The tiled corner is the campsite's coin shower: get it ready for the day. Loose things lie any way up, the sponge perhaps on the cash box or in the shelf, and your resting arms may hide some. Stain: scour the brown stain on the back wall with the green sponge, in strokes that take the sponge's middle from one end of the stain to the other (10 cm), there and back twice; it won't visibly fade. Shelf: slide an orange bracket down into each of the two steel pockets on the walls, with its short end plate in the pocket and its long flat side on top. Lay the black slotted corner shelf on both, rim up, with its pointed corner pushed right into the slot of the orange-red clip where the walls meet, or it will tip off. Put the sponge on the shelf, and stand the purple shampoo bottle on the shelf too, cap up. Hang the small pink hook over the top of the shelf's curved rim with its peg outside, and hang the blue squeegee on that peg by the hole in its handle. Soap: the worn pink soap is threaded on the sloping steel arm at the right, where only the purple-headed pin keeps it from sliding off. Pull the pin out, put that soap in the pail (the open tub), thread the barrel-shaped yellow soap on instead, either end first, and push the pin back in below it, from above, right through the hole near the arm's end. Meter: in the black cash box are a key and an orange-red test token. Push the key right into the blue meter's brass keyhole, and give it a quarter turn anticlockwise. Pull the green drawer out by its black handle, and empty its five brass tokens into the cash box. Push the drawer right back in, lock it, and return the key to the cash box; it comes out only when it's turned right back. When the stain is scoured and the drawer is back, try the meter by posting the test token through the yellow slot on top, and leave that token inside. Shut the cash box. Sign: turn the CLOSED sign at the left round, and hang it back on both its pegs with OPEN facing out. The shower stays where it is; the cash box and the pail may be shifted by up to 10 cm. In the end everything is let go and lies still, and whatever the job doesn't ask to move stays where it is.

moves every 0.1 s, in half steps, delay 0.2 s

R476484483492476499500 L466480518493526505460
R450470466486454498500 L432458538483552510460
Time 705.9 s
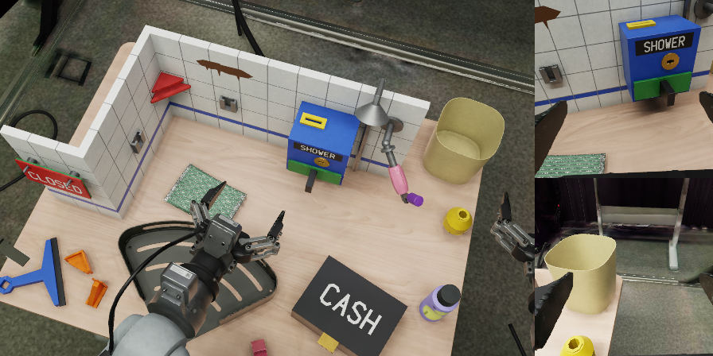C564 R605701337517526595598499483101e576694175 L496704339543529585589503454100e406669204

R451454459485448494500 L399436562488556518460
R445458458483446494500e637444486 L399440562488556518460
R449456460485446494500e643432499 L396448556486556518460
R449456460485446494500 L390448557486556516464
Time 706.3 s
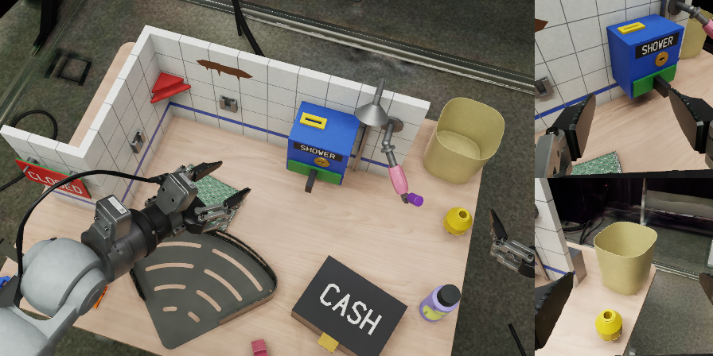C564 R595696330487536592599498515101e591688172 L486697343569541559565499424054e390655220

R449460460483446494500 L388446543488554518480
R451460461483448494500 L385448534490554519492
R474478481490470497500e582432527 L388448505492556519500
R496494498498492498500e545454505 L380454488495554523500
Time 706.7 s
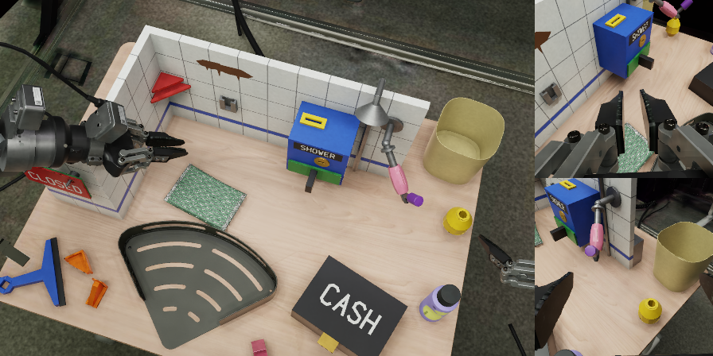C564 R582687321454548575585499553101e616675175 L467686349582554519526495403013e379631248

R502508500 L383460461499550524500
L385466447505548528500
Re520474496 L394474456512546531500
Re526466495 L364484457518548548500e599284553
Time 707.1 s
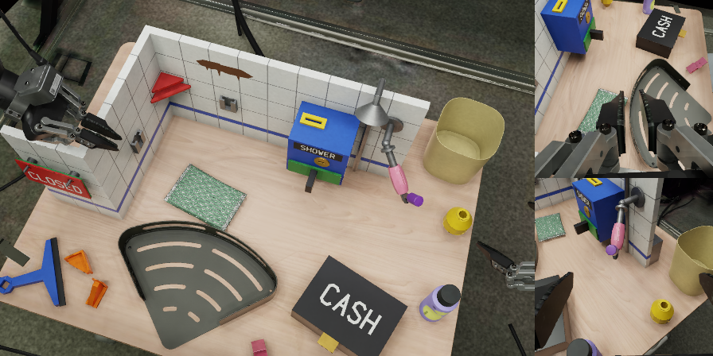C564 R580685320448550569580499560101e626667178 L446676343574565485486494401012e383603268

R500506498 L361508484523536560500e570364512
R498504498 L398524510527524555500
Re518474498 L440528507530506549500
Re522466497 L456526499532492547500
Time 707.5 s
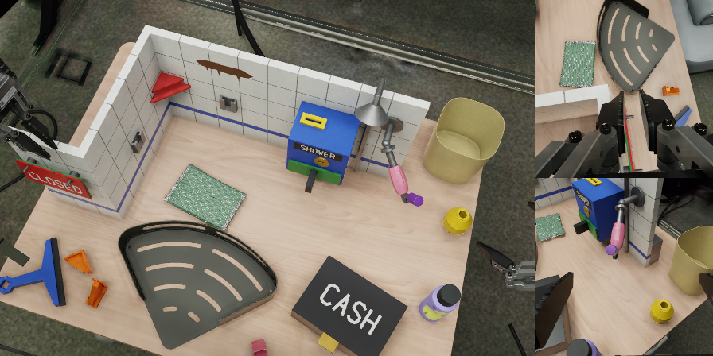C564 R580685320448550569580499560101e630662177 L420676339538590480457499410012e397568273

R502504498 L460550466525482545500e514444434
L462574446519476546500e515458454
L488550453507488523500
Re510484501 L507516471
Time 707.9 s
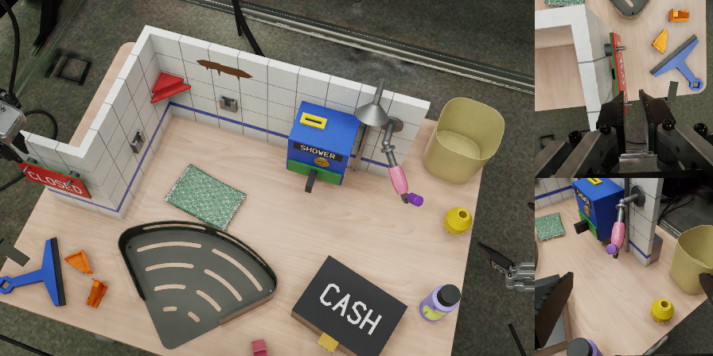C564 R580686319448550569580499560101e632658177 L410683340507600502467505406012e401557265

Re510484501
hold
hold
hold
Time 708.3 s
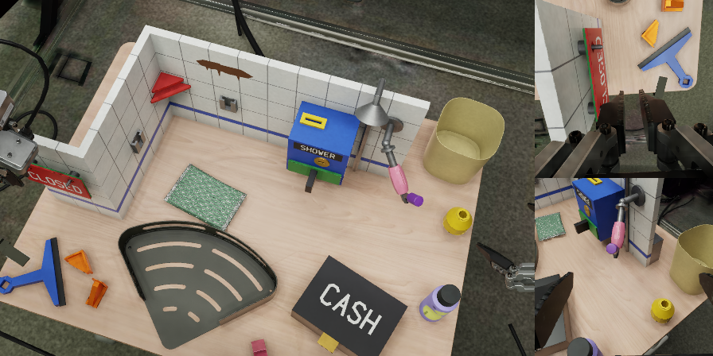C564 R580686319448550569580499560101e633657177 L409688335501600503469503405012e402555263

hold
L506514515513500494500
L512528531529500491500
L515538528531500488500
L515536522527500489500
L510528513517498492500
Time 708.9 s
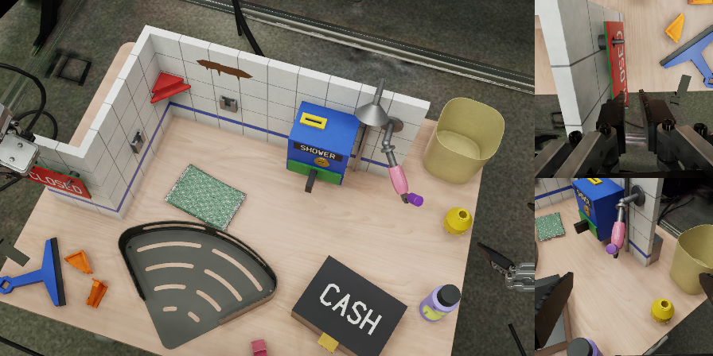C564 R580686319448550569580499560101e633657177 L411692341506598521469522407012e399557259

L507524507505498495500
L505522511
L503520512502500500500
L503516512
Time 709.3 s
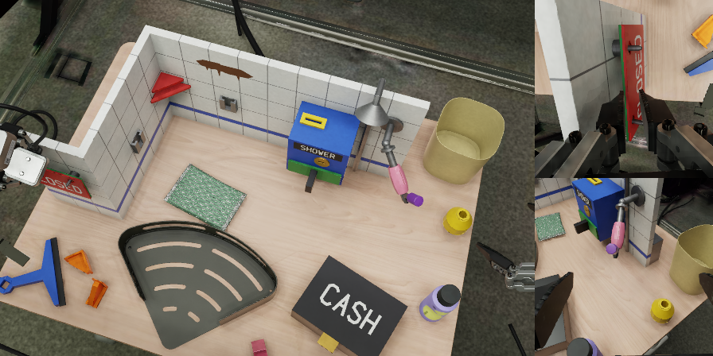C564 R580686319448550569580499560101e633657177 L412696343509596528470529409012e396561258

L503512506
L502512504
L500514504
L500516504
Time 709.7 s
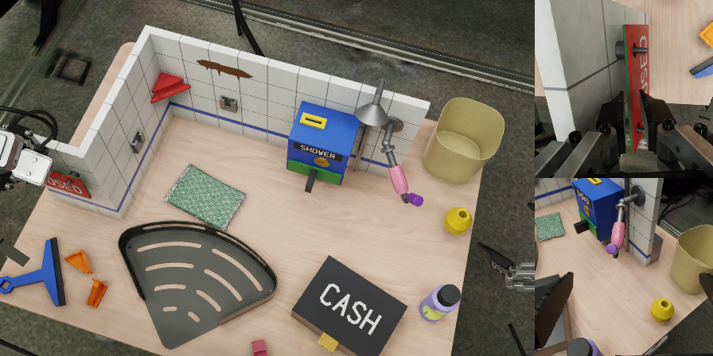C564 R580686319448550569580499560101e633657177 L413700345509595529470530409012e394564260

L500514504
L500508502502500500488
L500502502502500500488
L500502502500500500492
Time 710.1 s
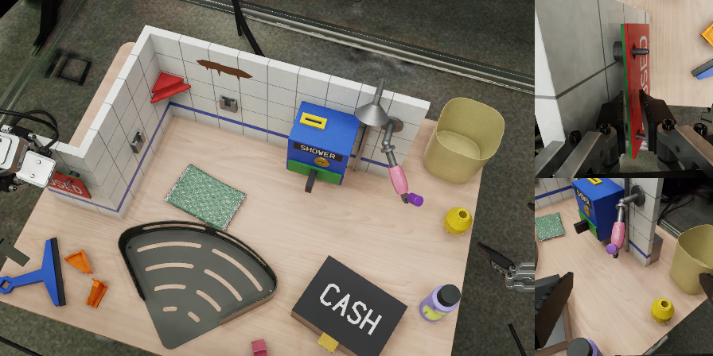C564 R580686319448550569580499560101e633657177 L413702345509595529470530410010e393565261

L500502502500500500492
L500502500500500500492
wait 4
L500500496490500503492
L497498490481500506492
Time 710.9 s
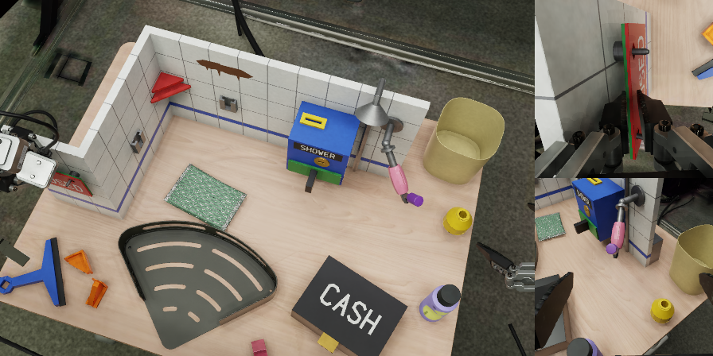C564 R580686319448550569580499560101e633657177 L413702346509595529470531410009e393566261

L497496488479500507493
L495496489479498507495
L492492481479500507500
L491488475479504507500
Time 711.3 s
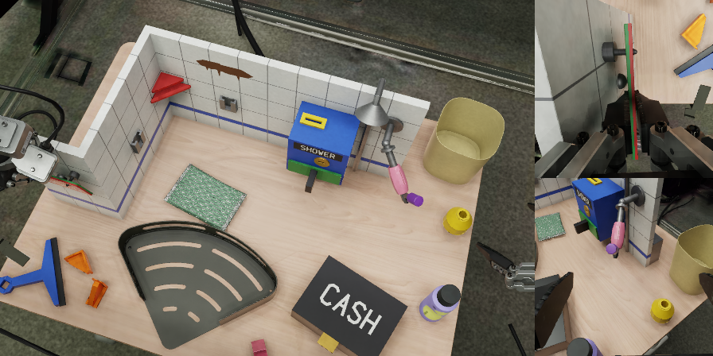C564 R580686319448550569580499560101e633657177 L412701343505599516469517406005e395566265

L486488463485532508500
L483490456491556507496
L487494455493562505496
L492496463494562501496
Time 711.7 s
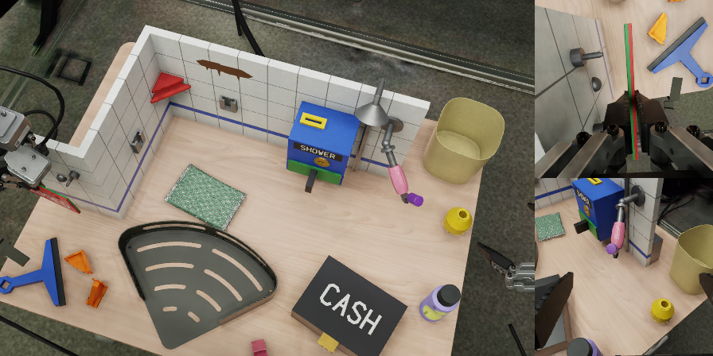C564 R580686319448550569580499560101e633657177 L410699336501600503453503412005e397564267

L493496473498562500496
L493498479500564500496
L502500482500564498496
L502500484500562498496
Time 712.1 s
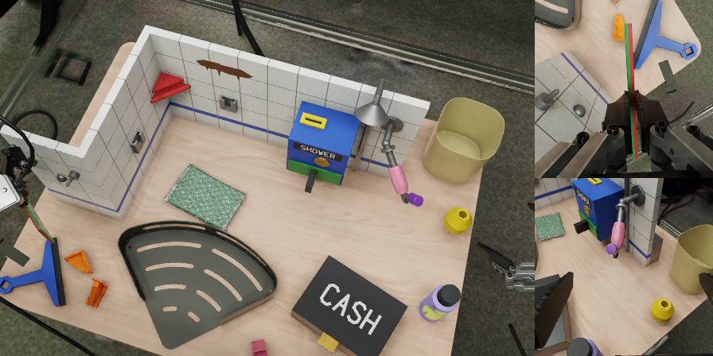C564 R580686319448550569580499560101e633657177 L407698329499600500417499444005e397562264

L503498490500562498496
L505500493500562498496e572430548
L494500487496568502496e559450539
L498504486496566502496
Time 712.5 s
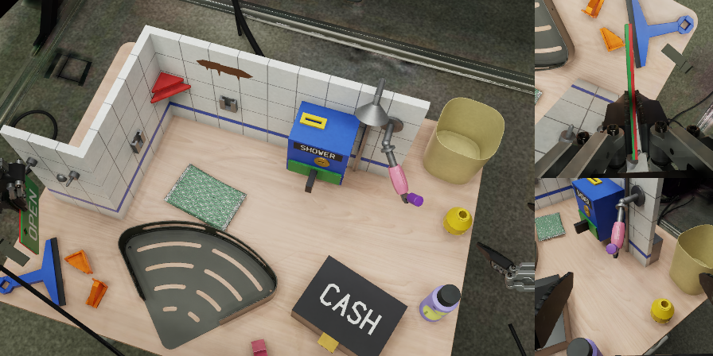C564 R580686319448550569580499560101e633657177 L407697328500600502400500495005e397561262

L502504496498562500496
L508502499500562498496e518488512
L508500503500562498496e544468529
L500500496498564502496
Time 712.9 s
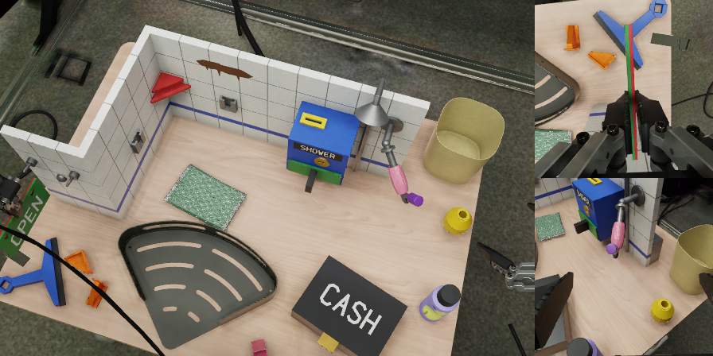C564 R580686319448550569580499560101e633657177 L406698326500600501408499538005e401557265

L502504500498564500496
L504502504498564500496e531486525
L505502509498564500496e531488527
L504502514498564500496
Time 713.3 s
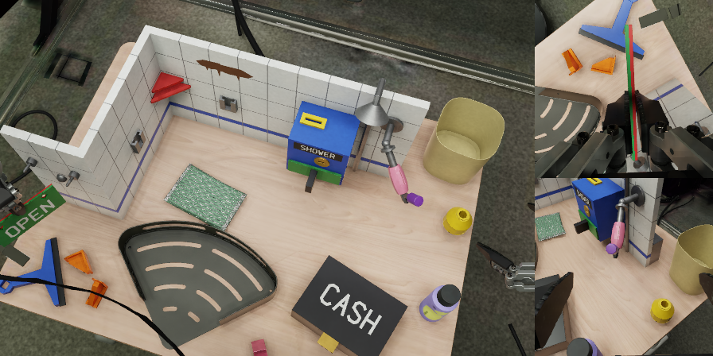C564 R580686319448550569580499560101e633657177 L407698327500600501441500581005e408553270

L506504519500564500496
L507502521502564500496
L509502527504562500496
L510502533504562500496
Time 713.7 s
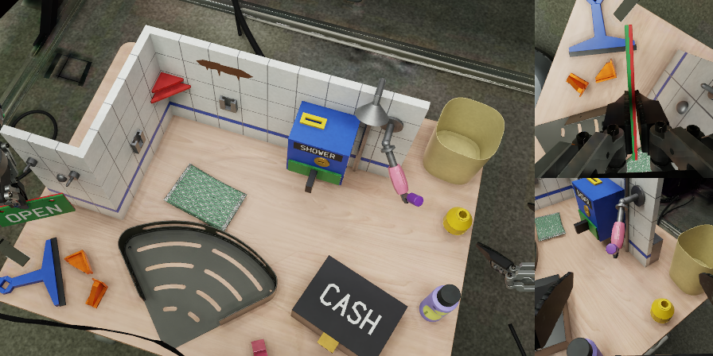C564 R580686319448550569580499560101e633657177 L408698330500600500481500598005e412552273

L515506543506556499496
L516508550508548499496
L512508531506524497496
L505504511
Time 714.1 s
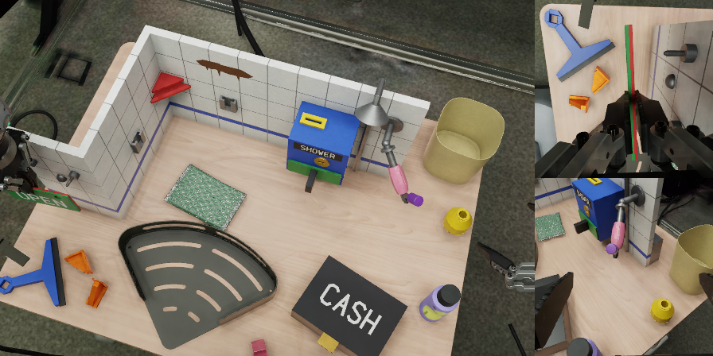C564 R580686319448550569580499560101e633657177 L410699337500600503525497597005e413553276

L502502504e507498507
Le509498507
hold
hold
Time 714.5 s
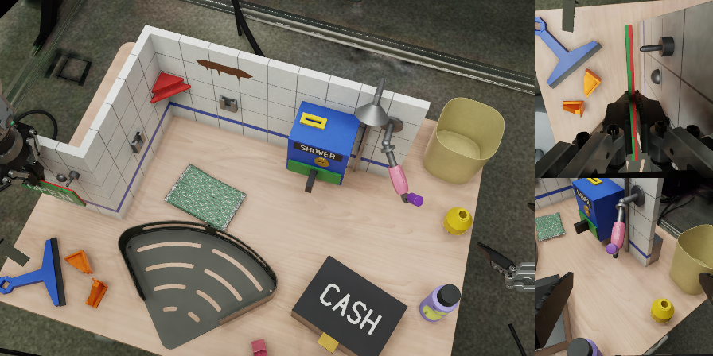C564 R580686319448550569580499560101e633657177 L411700339502600505531495595005e413554277

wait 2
L502502504504500498496
L505502507510500497496
L507504507512500497496
L507506507509500495496
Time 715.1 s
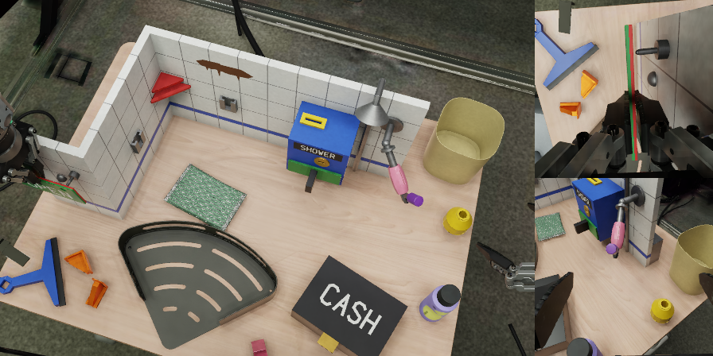C564 R580686319448550569580499560101e633657177 L411700341503600509531491595005e412554277

L505506507509500495496
L505506507512500497496
L505506505512500497496
L507504505511500495496
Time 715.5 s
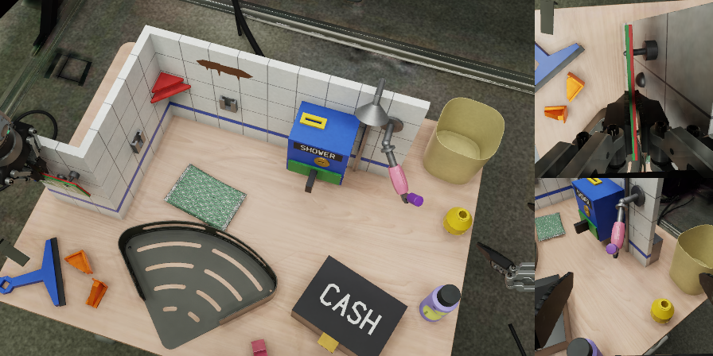C564 R580686319448550569580499560101e633657177 L412701343505598517530482594005e410554275

L504502504508500497496
L500500500500500500496
hold
hold
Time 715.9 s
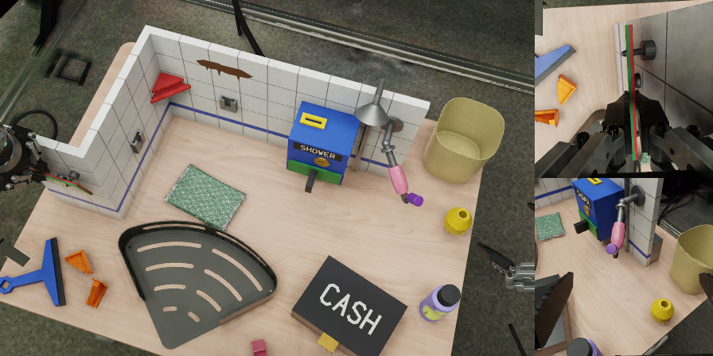C564 R580686319448550569580499560101e633657177 L412701343507598521530478593005e409554273

hold
hold
L500500500502500500514
L500500500502500500506
hold
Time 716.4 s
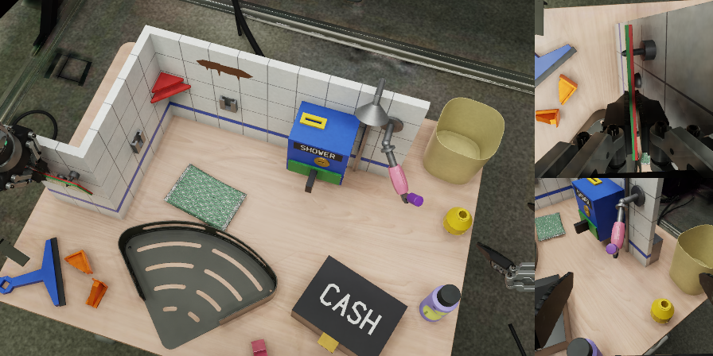C564 R580686319448550569580499560101e633657177 L412701343507598521530478593006e409554273

hold
hold
hold
L502502504506500497500
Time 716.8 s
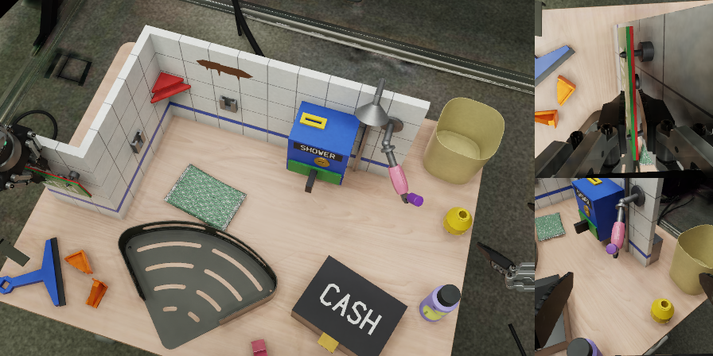C564 R580686319448550569580499560101e633657177 L412701343507597521530478593011e408554273

L505504507512500497500
L504506504513500494500
L506504503513500494500
L504504500508498497500e504496502
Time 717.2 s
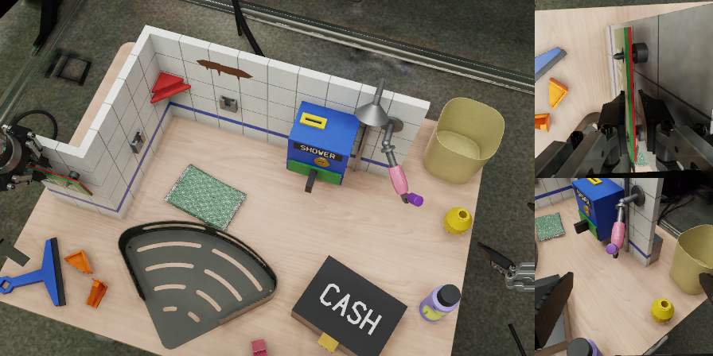C564 R580686319448550569580499560101e633657177 L412702345508596527530471591011e407555271

L504502498e511494507
L497486490
L497470488
L487456471503488494526
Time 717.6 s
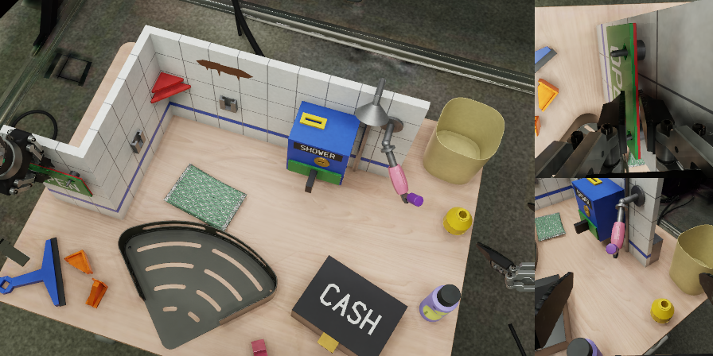C564 R580686319448550569580499560101e633657177 L413701345510594532529466590011e408553269

L479450454507476487526e519458441
L469484441509460477518e496480444
L467520437513448470505
L475546426510444465500
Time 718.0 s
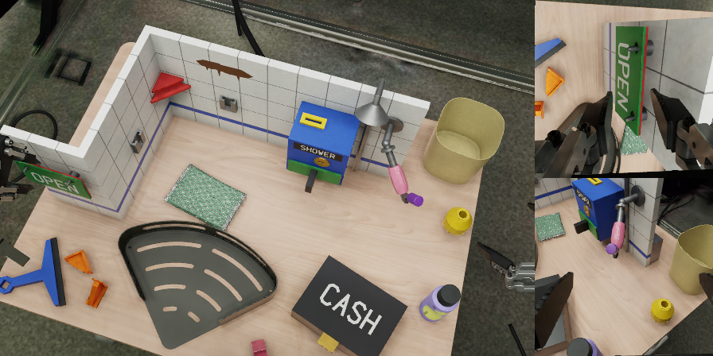C564 R580686319448550569580499560101e633657177 L410694339512592537515461591034e409548262

L485550427510446463500
L496558428510446461500
L504566427507446459500
L516574426503450457500
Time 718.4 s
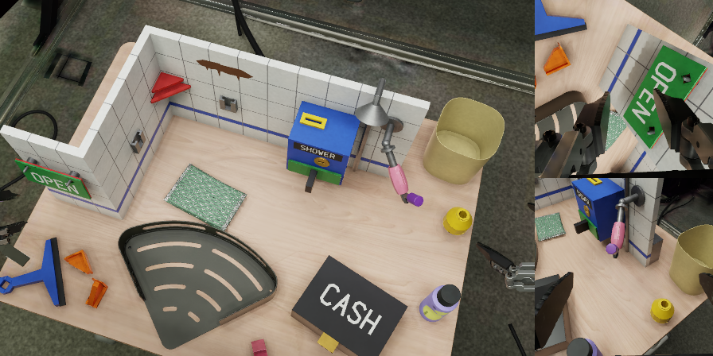C564 R580686319448550569580499560101e633657177 L405701327517584552469454583036e401554255

L524576427501452456500
L538582427499452454500
L546588426497452454500
L558590425492456453500
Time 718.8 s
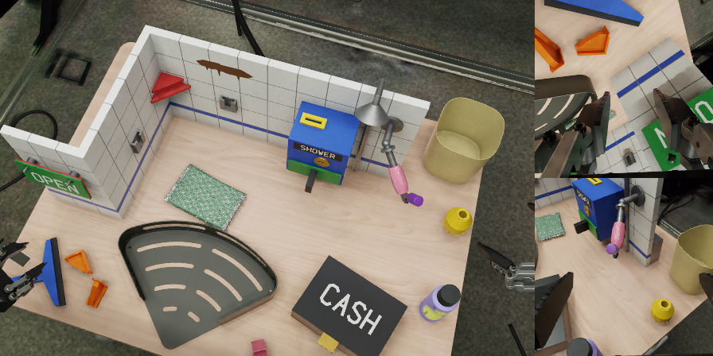C564 R580686319448550569580499560101e633657177 L411718312522574564424472559036e389571255

L564592424488460453500
L535556456493478473500e475572491
L511518487497494492500
L493498505
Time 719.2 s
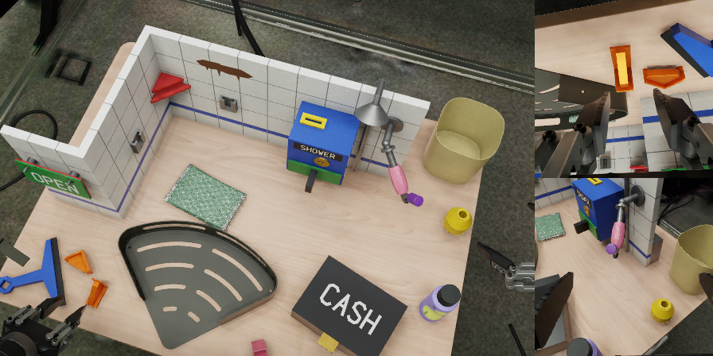C564 R580686319448550569580499560101e633657177 L423734298527570566407501537036e381589258

hold
hold
hold
L502516518
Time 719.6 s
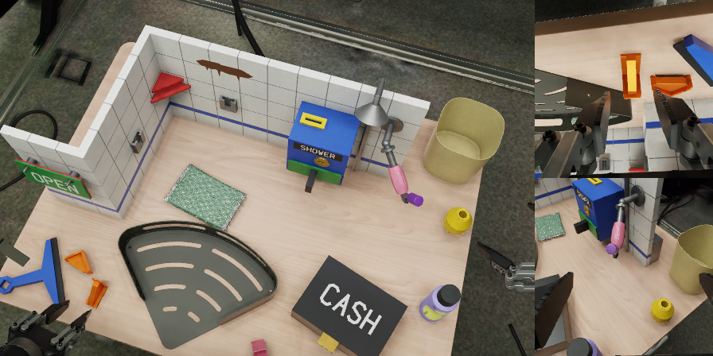C564 R580686319448550569580499560101e633657177 L422734299526570567407500537036e380592257

L508528533498502500500
L512524535
L508518531
L509520523
L509516523
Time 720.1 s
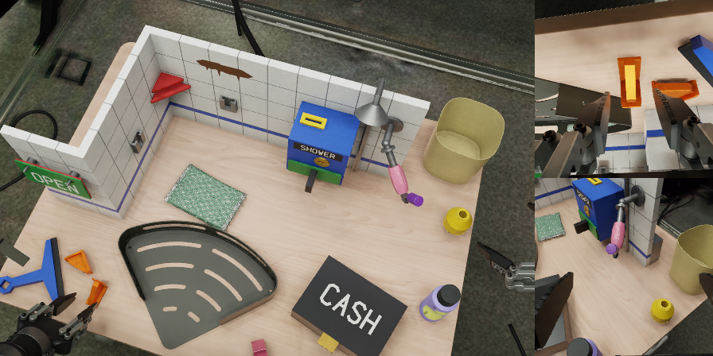C564 R580686319448550569580499560101e633657177 L423738304526571565407500537036e380596258

L504512518
L502510516
L503510512
L504510514
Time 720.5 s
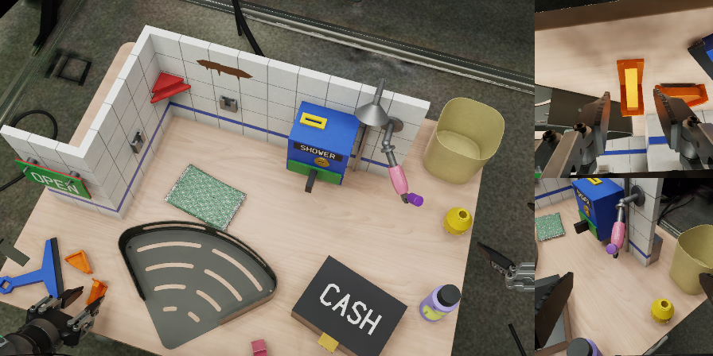C564 R580686319448550569580499560101e633657177 L425741307527571565407500537036e379599259

L504510514
L504510514
L503506508
L499502506500500502464
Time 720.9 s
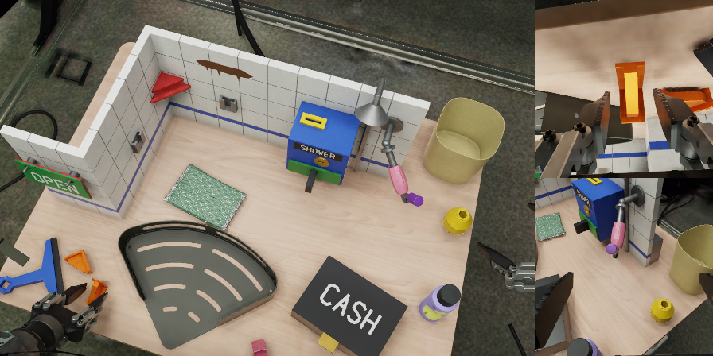C564 R580686319448550569580499560101e633657177 L425743309527571565407500537036e379601259

L498500504500500502464e497502490
L500500504502500500476e497502490
L500498502502500500492
L500500502500500500491
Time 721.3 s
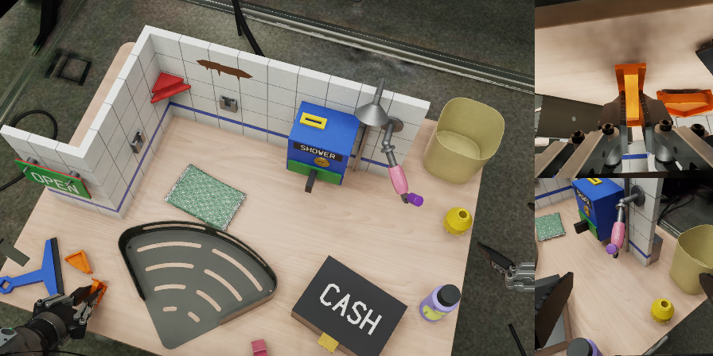C564 R580686319448550569580499560101e633657177 L426744310526571565407500537010e379602259

L500500502500500500491
hold
hold
hold
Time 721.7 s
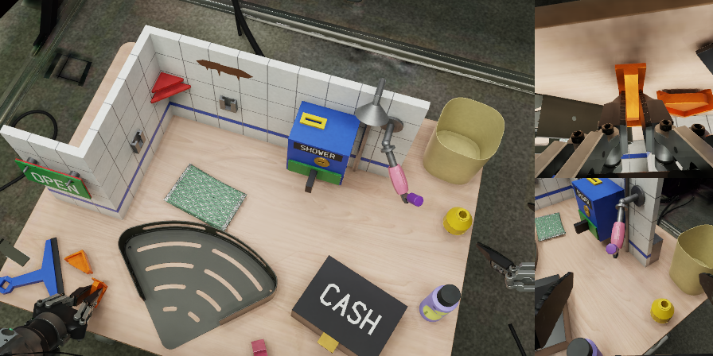C564 R580686319448550569580499560101e633657177 L426744310526571566407500537010e379601258

hold
L500470500498498498491
L500440500496496496491
L500448502484478484491
L504474502471464473491
L506486503468462469491
L505490507468460469491
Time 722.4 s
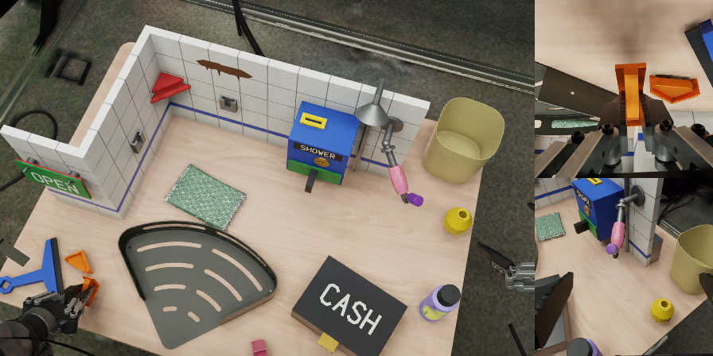C564 R580686319448550569580499560101e633657177 L424737308524576560404511525010e379593252

L503494506468458469491
L501492508468460469491
L497494506466460470491
L493494509468458471491
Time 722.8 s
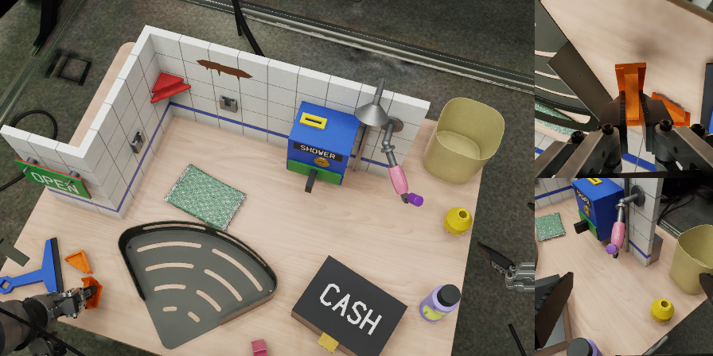C564 R580686319448550569580499560101e633657177 L426736307527585545409537484010e380588247

L495496509468460471491
L493498507466460470491
L491500507466458472491
L491500505466458472491
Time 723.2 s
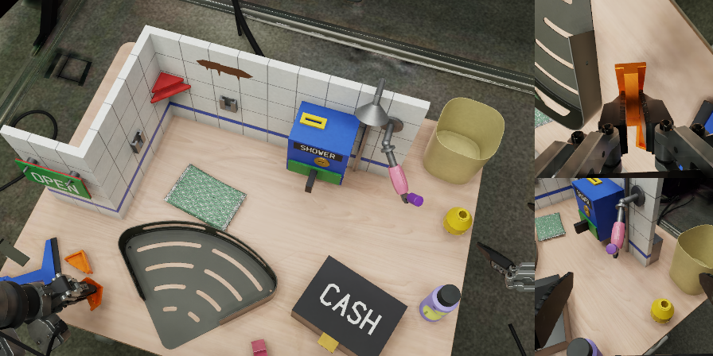C564 R580686319448550569580499560101e633657177 L426736306534588533427547450010e379589245

L492500503465460472491e501510524
L488502503465460472491e501512528
L490504499465460472491
L488506497465460472491
